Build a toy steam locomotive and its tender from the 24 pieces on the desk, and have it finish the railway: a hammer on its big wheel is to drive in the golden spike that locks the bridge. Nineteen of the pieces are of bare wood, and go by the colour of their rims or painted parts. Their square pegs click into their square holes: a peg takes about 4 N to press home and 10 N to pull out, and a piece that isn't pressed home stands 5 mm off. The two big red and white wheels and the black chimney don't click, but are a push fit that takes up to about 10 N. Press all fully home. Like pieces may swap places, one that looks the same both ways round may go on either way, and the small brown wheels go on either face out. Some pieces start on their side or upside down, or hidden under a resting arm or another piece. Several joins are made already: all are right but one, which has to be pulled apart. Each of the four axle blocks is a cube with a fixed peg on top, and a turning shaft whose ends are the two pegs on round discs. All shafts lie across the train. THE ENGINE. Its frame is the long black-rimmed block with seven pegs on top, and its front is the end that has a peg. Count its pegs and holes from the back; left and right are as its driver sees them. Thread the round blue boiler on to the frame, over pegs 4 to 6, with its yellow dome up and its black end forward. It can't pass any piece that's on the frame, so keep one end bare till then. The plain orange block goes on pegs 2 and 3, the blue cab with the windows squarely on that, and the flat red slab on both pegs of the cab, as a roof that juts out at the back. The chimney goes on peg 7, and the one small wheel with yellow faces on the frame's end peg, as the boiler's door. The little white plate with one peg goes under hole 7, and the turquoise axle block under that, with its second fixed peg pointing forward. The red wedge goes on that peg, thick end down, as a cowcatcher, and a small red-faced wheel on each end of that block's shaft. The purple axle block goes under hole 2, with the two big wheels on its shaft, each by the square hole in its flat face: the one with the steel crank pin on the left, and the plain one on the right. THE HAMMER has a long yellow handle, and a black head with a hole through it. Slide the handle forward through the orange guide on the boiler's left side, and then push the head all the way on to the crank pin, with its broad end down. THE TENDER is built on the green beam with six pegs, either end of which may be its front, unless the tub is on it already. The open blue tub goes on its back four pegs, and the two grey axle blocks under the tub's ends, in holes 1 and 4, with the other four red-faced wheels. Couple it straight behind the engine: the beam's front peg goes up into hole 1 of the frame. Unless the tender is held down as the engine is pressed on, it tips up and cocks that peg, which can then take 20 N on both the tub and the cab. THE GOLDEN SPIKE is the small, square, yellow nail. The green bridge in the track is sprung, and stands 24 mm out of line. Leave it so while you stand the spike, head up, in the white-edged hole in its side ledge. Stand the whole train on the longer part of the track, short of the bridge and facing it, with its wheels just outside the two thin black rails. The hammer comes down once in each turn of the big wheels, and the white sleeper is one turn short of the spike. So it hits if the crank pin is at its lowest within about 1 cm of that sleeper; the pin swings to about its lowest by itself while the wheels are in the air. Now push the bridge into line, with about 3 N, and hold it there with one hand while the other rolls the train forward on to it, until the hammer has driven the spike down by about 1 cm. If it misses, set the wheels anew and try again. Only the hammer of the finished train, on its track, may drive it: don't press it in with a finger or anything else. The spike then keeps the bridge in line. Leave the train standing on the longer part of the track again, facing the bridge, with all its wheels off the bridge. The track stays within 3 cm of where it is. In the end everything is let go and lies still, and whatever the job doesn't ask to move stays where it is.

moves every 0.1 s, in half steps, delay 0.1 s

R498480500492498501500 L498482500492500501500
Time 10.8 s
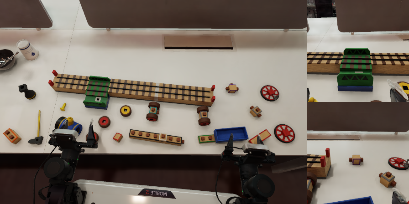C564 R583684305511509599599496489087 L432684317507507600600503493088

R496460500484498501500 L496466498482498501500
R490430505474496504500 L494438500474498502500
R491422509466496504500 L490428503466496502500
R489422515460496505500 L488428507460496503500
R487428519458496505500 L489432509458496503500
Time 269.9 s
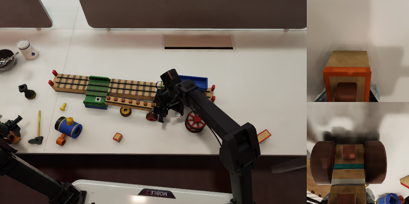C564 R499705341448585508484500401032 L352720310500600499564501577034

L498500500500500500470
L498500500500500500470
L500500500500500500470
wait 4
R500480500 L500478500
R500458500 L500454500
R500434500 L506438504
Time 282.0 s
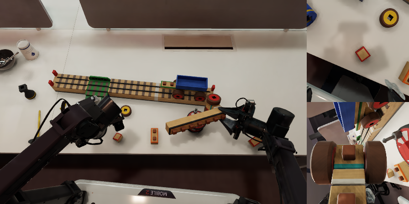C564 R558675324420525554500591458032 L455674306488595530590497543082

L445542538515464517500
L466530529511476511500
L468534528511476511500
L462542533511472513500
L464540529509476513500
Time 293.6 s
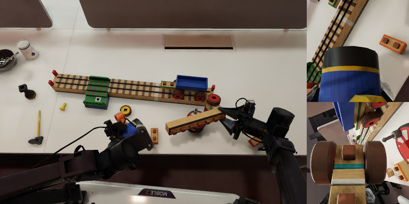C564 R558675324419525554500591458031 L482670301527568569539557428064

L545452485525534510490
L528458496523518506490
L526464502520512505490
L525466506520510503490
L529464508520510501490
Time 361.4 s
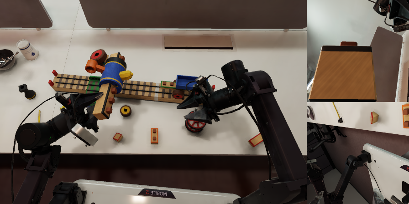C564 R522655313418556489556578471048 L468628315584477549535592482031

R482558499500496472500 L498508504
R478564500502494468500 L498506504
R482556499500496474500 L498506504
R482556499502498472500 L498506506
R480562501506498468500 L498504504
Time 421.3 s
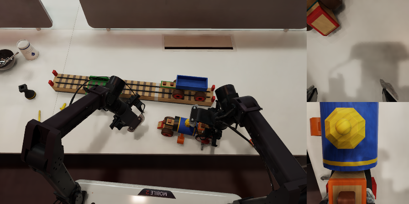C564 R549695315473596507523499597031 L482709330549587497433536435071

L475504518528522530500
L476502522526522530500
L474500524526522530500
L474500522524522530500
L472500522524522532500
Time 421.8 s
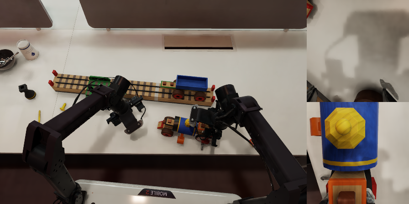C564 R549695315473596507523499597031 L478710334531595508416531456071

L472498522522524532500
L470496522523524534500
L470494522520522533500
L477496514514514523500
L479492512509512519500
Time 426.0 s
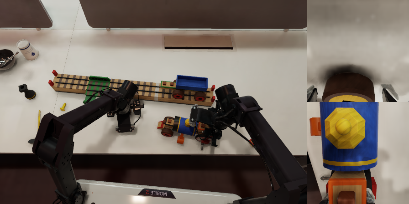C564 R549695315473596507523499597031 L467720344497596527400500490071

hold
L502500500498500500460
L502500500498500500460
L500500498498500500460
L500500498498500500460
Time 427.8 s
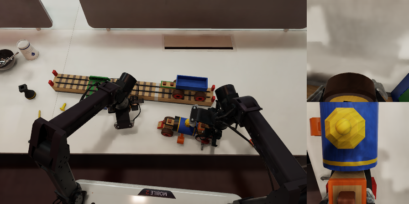C564 R549695315473596507523499597031 L468709343502598522401504488051

L518498467472480474490
L520504466470478472490
L522506466468476472490
L524504468468476474490
L526502470470476474490
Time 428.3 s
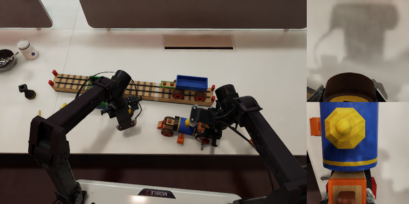C564 R549695315473596507523499597031 L472709336519598502406519470051

L526502472470476474490
L526500474470474474490
L526500474468474474490
L528498476466474474490
L528498476466474476490
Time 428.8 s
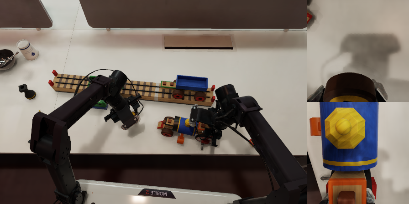C564 R549695315473596507523499597031 L477710332538592488419527448051

L528496478466474476490
L529492482466474474490
L527492482466474474490
L527490484466474476490
L529488488466474476490
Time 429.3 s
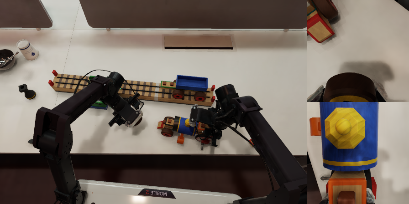C564 R549695315473596507523499597031 L483710328556580476435524428051

L527488492464474477490
L527486492464474477490
L526484494464474475490
L528482496464474475490
L526482498464476475490
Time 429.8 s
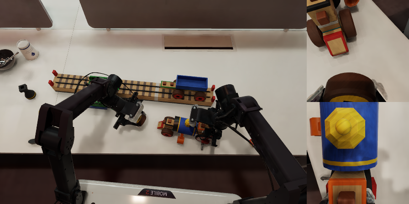C564 R549695315473596507523499597031 L488708327574561472456512411051

L526482498464476477490
L526482500462478477490
L526480502462478475490
L528480500460480475490
L530480500460482475490
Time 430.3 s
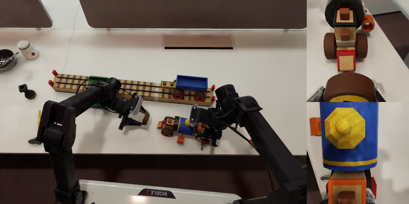C564 R549695315473596507523499597031 L493706327587541472473492404051

L538482497464488479490
L540486493471492482490
L534486494479494485490
L526488494487496491490
L522486496493498492490
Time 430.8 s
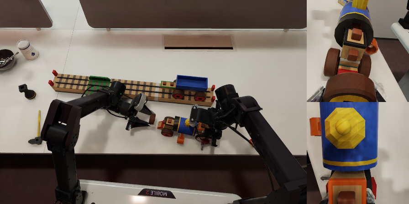C564 R549695315473596507523499597031 L500706326592529472479477405051

L522484494496500494490
L520484495498502494490
L520486495498502494490
L518488493498502494490
L516488495500500494490
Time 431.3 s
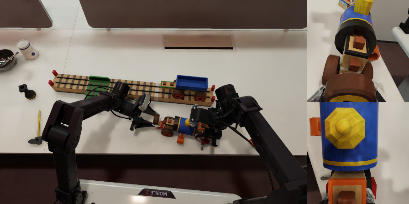C564 R549695315473596507523499597031 L504705326592528472479475406051

L510488495
L506486498
L502486498
L502488496
L502488496
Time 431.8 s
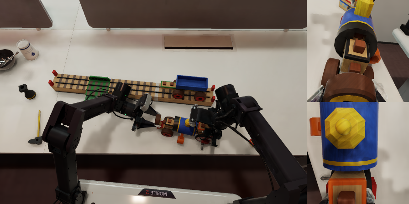C564 R549695315473596507523499597031 L505705326592527473480475405051

L502488496
L502490496
L502494496
hold
hold
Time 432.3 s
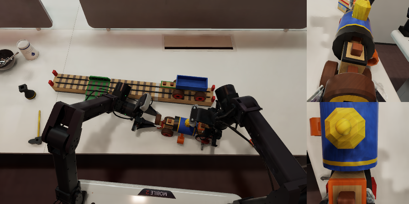C564 R549695315473596507523499597031 L505704325593525472479475406051

hold
L506500500
L512500499498500500490
L512500499
L506502500
hold
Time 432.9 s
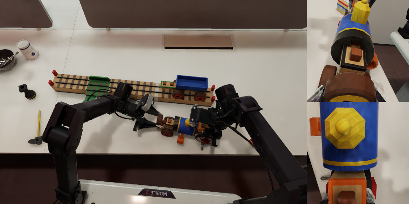C564 R549695315473596507523499597031 L507703325593525472478474406051

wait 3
L500504502
L500506500498500502490
L502504500
L504504500
L508504499
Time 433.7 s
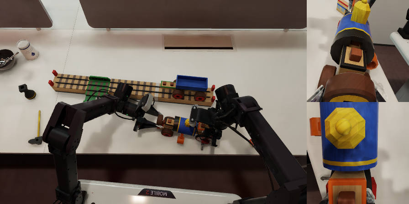C564 R549695315473596507523499597031 L507704324593525472478474406051

L510504501
L512504501
L516502499
R488498503500498504490 L522500492502502500490
R474496506501496510490 L523498488502504498490
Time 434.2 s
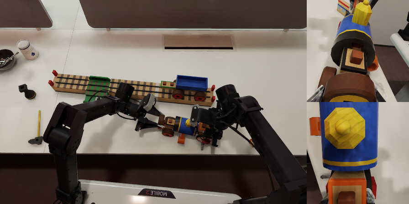C564 R550695315474596507524499597031 L509703325593524472479473406051

R464496507501494516490 L523496486504506498490
R455494509504494522490 L521494484504508498490
R455494509504494522490 L519494485504508498490
R455494509504494522490 L519496485504508498490
R463494509503494518490 L517496487504506498490
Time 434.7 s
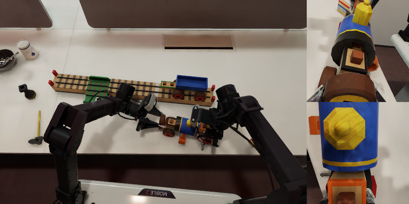C564 R551695315476597507524499597031 L510703324593525472479472406051

R468496506503496516490 L515498489
R474496506501496512490 L513500491502504500490
R480498505501496510490 L512500493
R486498503500498506490 L508502495502502500490
R490498503 L508504497502500502490
R490500503 L508502497
R488500503 L508502497
R488498503 L506504498
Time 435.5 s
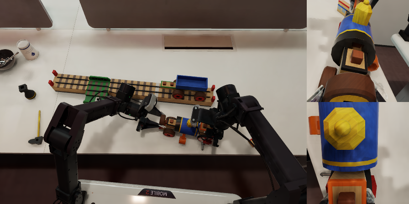C564 R551695315476597507524499597031 L510704324593525472479473406051

R486498503 L506504498
R486500503 L506502496
R488500503 L506502498
R488498503 L504500498
R492498503
R492500503
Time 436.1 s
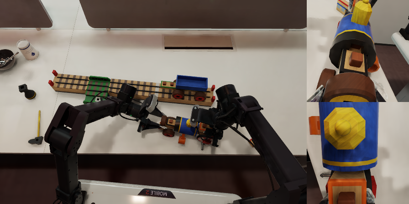C564 R551695315475597507524499597031 L511704324592526472479474406051

R492498503
R494498500
R494498500
R496498500
R496498500
hold
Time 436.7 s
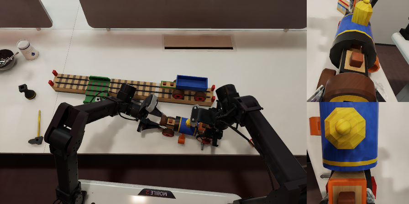C564 R550695315474596507523499597031 L511704324593526472479473406051

hold
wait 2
R484496503502498506490 L508496495500504498490
R472494506503496512490 L515492489498506496490
R462492507503494516490 L517488485498508494490
R456488507503494520490 L519486481499510492490
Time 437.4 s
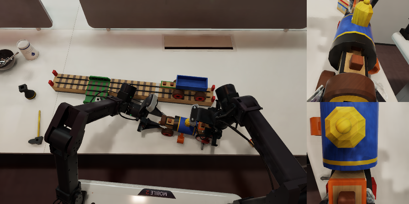C564 R549695315473596507523499597031 L511704324592526472479473406051

R456488507504494522490 L519486481499510492490
R454488507504492522490 L519484481499510492490
R454486507504492522490 L519484481499510492490
R454488507504494522490 L519486481499510492490
R464490505503496518490 L515488485499508492490
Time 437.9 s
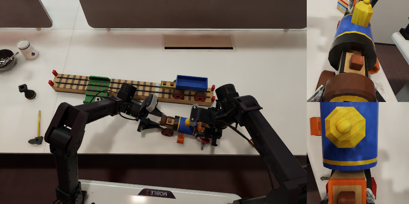C564 R549695315473596507523499597031 L511704324592526472479473406051

R472492502503496514490 L513490487500506494490
R478494502501498510490 L511492489500506494490
R484494501501498508490 L507494491500504496490
R490496499500500504490 L506494494
R496498498500500502490 L504496496498502498490
R502500496500500498490 L502498498
R504500496 L502500500
R504500498
R502500498
R502500496
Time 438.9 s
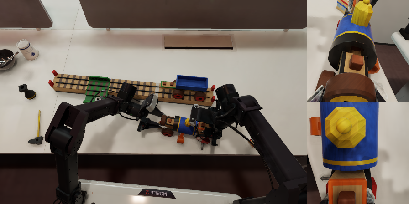C564 R549695315473596507523499597031 L511704324592527471479473406051

R502500496
R502500496
hold
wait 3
L500498498500498500514
L500498498500498500513
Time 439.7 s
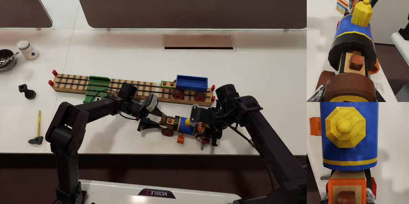C564 R550695315473596508523499597031 L511704324592525471478473406052

L500500498500500500511
R510500497 L494502506
R510502497496504496490 L493502509
R510502495 L494502506
R508500495 L496502504
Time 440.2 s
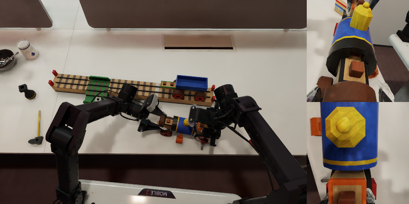C564 R548695315472596508522498597031 L512704323592524470477471407063

R508500497
R506502498
R504502500
R504502500
R504502500
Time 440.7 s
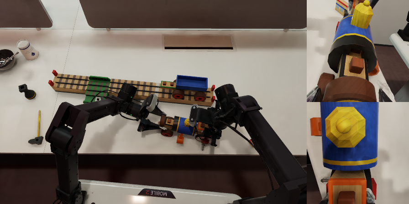C564 R549695315473596507523499597031 L511704324592525471478472407063

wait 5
R502502500500500498518
R502502500500500498518
R502500500500500500515
R496498500
R494498498
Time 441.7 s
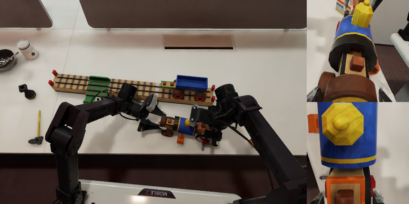C564 R550695315475597507523499597047 L511704324592525471478472407063

R494500498
hold
hold
hold
hold
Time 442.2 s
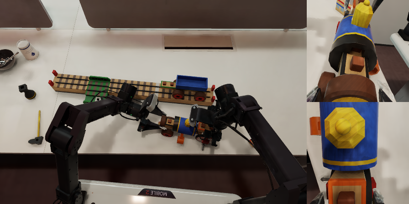C564 R549695315474596507523499597047 L511704324592525471478472407063

hold
R506480498500500500505 L480496505
R512460497500500500505 L461490511
R518442495 L443484514
R522436492500502500500 L439480512498500500500
R524452492498508498500 L437472511498498500500
R524468494496514498500 L437468513496496502500
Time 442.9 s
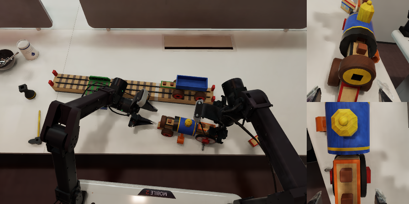C564 R552685315473596508525499597052 L500701329592528473481473406063

R524478496494518498500 L437462517498494502500
R528486500496524496500 L437462517498492506500
R528494502496526496500 L435466515499490510500
R530496504494528496500 L435468517497488514500
R522496502496520496500 L457480509497492510500
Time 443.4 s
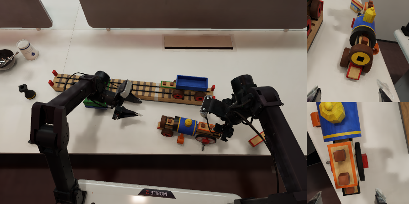C564 R558682315475597509539502592052 L485692335592533481489473404063

R522498502496520496500 L455486509495488512500
R524504504496526496500 L443488514493484517500
R529506506496528496500 L431482521493480521500
R531508508496532496500 L429488523491478521500
R533510508494534496500 L431496523490476523500
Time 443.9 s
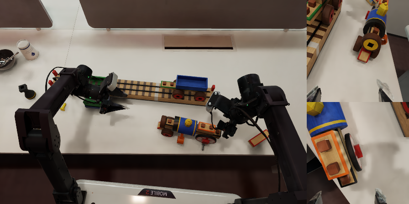C564 R563682316478597510556504583052 L471688340589544492504473404063

R529510506494530496500 L445500518491480519500
R529512506494530496500 L443502520491478519500
R532514506496534496500 L440504524489474519500
R528514504496528494500 L447506520491476517500
R528514504496530494500 L447508522491476515500
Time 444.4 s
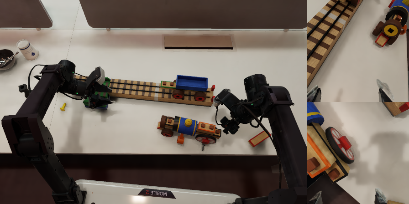C564 R569684318482598511574506567052 L457687345582558505526471408063

R531514506496534496500 L442510526491472517500
R526514504496528496500 L449510522491476515500
R528514504496530496500 L446510524493474515500
R532516504496534496500 L442510526493472515500
R528514504498528496500 L448508524493476513500
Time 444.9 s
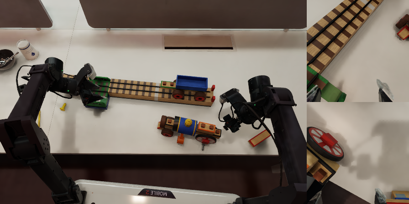C564 R574687319486598511587507549052 L445689350572568516546471416063

R528514504498530496500 L446508524493474513500
R530516502498534496500 L440512526493470513500
R528514502498528496500 L447514522493474511500
R528514502498530496500 L444514524495472510500
R532516502496534496500 L438514525495468510500
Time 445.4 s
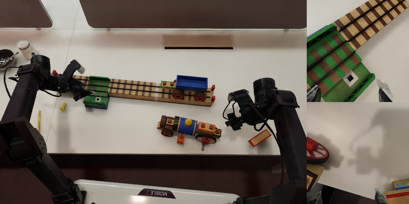C564 R580690319490599512596506528052 L431691356560575528565475429063

R528514500496528496500 L445514522495472508500
R528514500498530496500 L439514520495472508500
R532516500498534496500 L435514523495468508500
R530514500498528496500 L443514520495472508500
R530514500498528496500 L439514518495470508500
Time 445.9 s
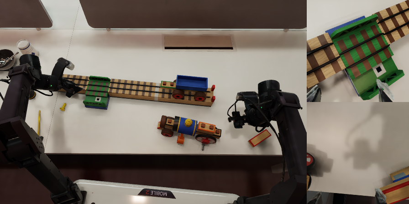C564 R587693319494599512600506502052 L416693361544581538583480448063

R530516498498532496500 L433514519495468508500
R528514496498530496500 L439512516496472506500
R528514496498530496500 L435512517498470506500
R532516496498534496500 L431512515499468508500
R530514498498530496500 L441512514498472506500
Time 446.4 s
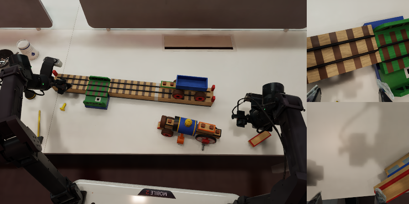C564 R592697318497599511598505480052 L402694364530584545593484467063

R530514496500530494500 L435510511496470506500
R530516496500532494500 L428510509496468506500
R528514494500528496500 L436508509498472506500
R530510496500530496500 L432508505499470508500
R532512494500534496500 L426506503499466508500
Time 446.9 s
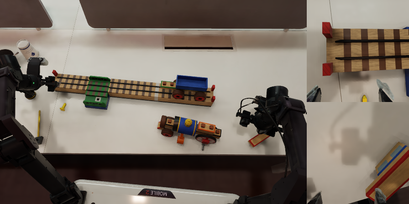C564 R597700317500599511592504461052 L389695365516586548598489487063

R530512494498530494500 L434506503500470506500
R529514492498530494500 L430506497500470506500
R531514490500532494500 L427504493500468506500
R529512490500530496500 L433504495498470506500
R529510492500528496500 L433500491498472506500
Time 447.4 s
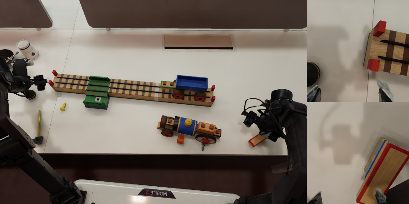C564 R602703315504599510580503441052 L373696364501587550599494509063

R527508492500528494500 L437498489500474506500
R527508492498526494500 L443498486500476506500
R522508492498520494500 L455500491500480504500
R522506492500520496500 L465500492500484504500
R522506492500520496500 L469500494500486504500
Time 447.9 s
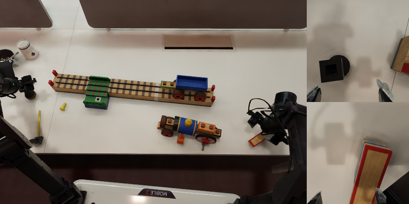C564 R607704314507599509568502426052 L361694361488587548596498527063

R522506492500518496500 L471500492498488504500
R518504493500514494500 L475500494498490502500
R516504493498514494500 L480502495500492502500
R514502495498512494500 L484506495498492500500
R518502493500514496500 L490506497498494500500
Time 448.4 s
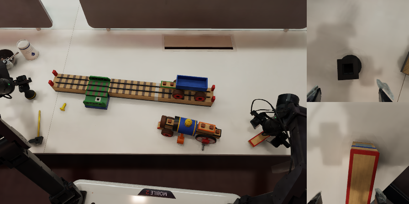C564 R609705313508599508560502420052 L357693359484587547595500532063

R522504492500516496500 L494506498
R520504493498516496500 L496506500
R514502495498510494500 L496506500
R510502495498504494500 L496506500
R508500497 L496504500
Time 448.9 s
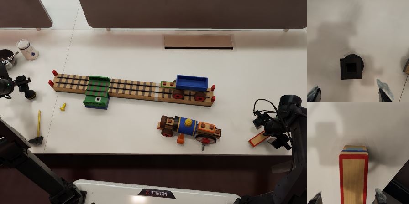C564 R611706312509599507553501415052 L356694359483587546594501533063

R506500498
R508500497
R508500497
R506500498
hold
